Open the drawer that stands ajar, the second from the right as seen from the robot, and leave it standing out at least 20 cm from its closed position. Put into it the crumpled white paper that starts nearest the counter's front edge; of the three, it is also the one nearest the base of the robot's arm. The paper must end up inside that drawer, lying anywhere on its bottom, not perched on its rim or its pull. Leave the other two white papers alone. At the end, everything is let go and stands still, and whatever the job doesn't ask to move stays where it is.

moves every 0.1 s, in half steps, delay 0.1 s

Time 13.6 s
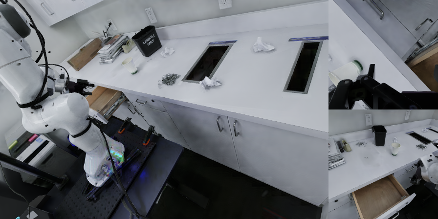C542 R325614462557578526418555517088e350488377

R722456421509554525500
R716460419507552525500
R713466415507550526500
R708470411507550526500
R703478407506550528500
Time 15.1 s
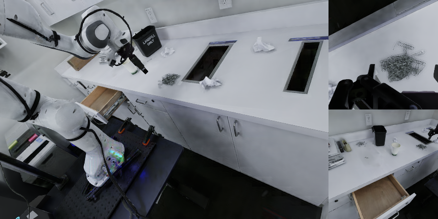C542 R435601430513599503462502593088e366481344

R659516420496536531500
R659518422493524523500
R658520423493514519500
R655520425492506514500
R655522425493502512500
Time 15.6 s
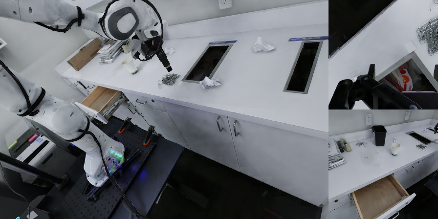C542 R465601417505600503476498597088e376482353

R655522425493498512500
R655524425493498512500
R648524428494498510500
R639526433496498511500
R612528446496496511500
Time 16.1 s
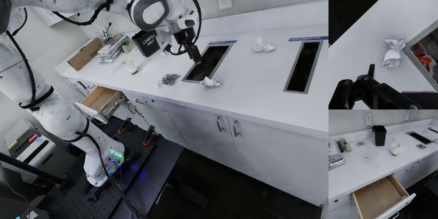C542 R497601403506600501477500597088e389487365

R591528457497496514500
R549526474497496514500
R518522488499498513500
R493520495501498513500
R481516499502498512500
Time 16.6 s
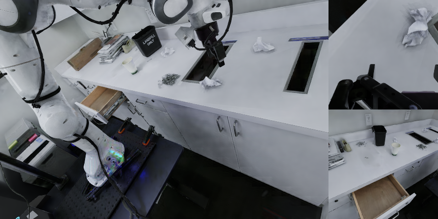C542 R512603398505600498476503597088e399493371

R476514495504498512500
R474514494504500512500
R479514494503500510500
R486510497501500507500
R491508501
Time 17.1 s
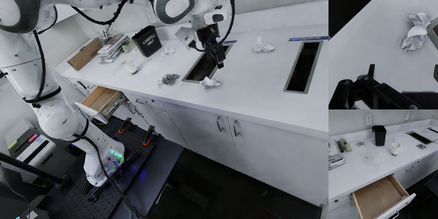C542 R509604397501600499476501597088e400494372

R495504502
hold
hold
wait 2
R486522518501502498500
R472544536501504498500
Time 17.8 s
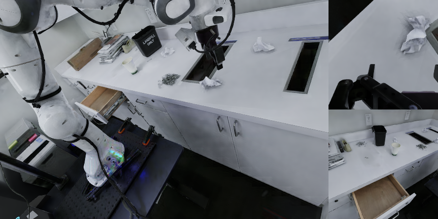C542 R508605398499600500476500597088e400494372

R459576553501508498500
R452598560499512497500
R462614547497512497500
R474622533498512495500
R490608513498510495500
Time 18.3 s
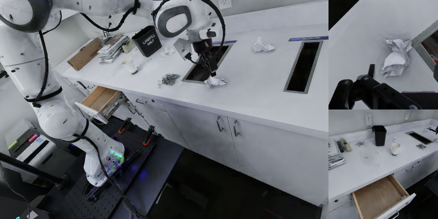C542 R500623408498600500479499598088e403498377

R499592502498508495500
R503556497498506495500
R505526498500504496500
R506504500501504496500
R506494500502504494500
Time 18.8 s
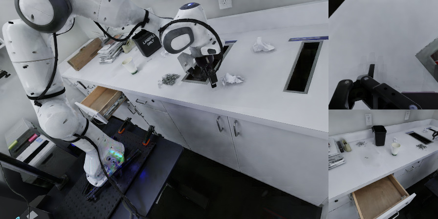C542 R500634408498600499481501598088e406502381

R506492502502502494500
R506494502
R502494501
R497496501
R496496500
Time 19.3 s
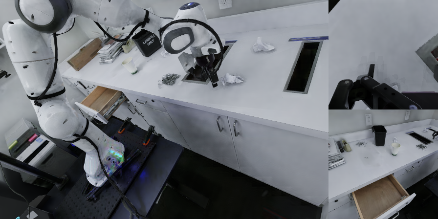C542 R501633408500600500481500598088e406502381

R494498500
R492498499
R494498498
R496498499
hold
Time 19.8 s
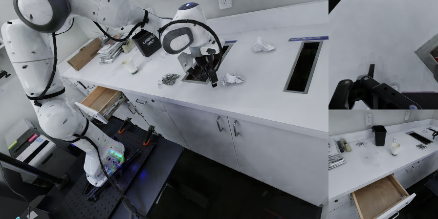C542 R500633408500600500482500598088e406501381

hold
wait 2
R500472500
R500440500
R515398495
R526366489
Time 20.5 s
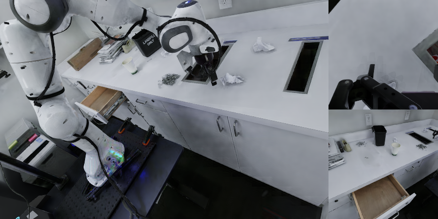C542 R501628409501600502482499598088e405500379

R567378477
R603404470494500504500
R612450468492500503500
R614486468490498504500
R584514480490494504500
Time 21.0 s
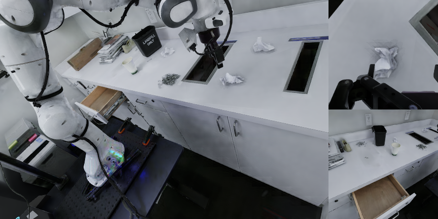C542 R516607404502600503485497599088e405498375

R557524493491492505500
R533524505494492504500
R519516507496494505500
R512510507497494503500
R510506506497494503500
